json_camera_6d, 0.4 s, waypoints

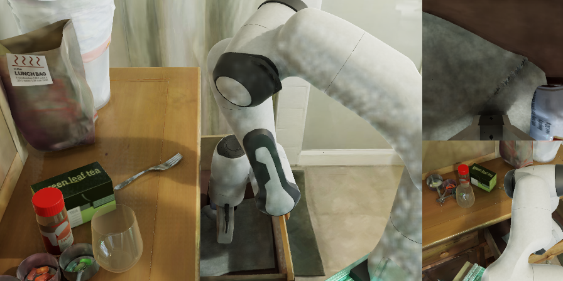R 29 203 1359, -7 68 73, 1 -73 68, 0. Camera 757, 0 -79 -61
{"arm": {"position": [0.029, 0.203, 1.359], "rotation": [-0.997, -0.054, -0.048, 0.007, -0.735, 0.678], "gripper": 0.000}}

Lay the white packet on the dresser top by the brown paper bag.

{"arm": {"position": [0.027, 0.199, 1.360], "rotation": [-0.997, -0.054, -0.060, 0.000, -0.739, 0.674], "gripper": 0.000}}
